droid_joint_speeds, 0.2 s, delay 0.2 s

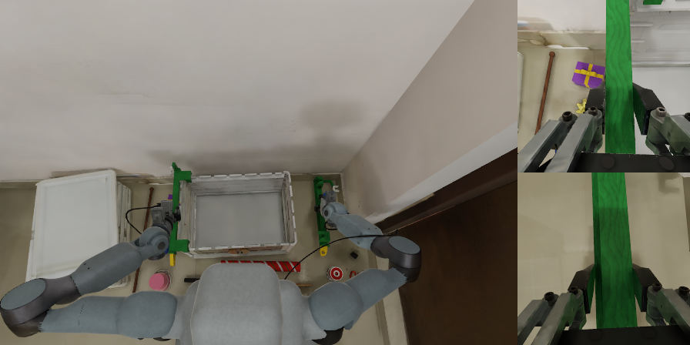R joints -13 33 -67 80 105 -20 24, 465 -368 83, 33 0 -95, -2 -100 -1, 36. L joints -11 -1 80 -132 -102 9 -46, 394 320 333, 61 3 -79, 5 -100 0, 24. Camera 65 -25 1568, 37 -1 -93, 0 -100 2

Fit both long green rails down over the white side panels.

[0.00, 0.00, 0.00, 0.00, 0.00, 0.00, 0.00, 1.00, 0.08, -0.11, 0.07, 0.04, 0.10, -0.20, -0.09, 1.00]
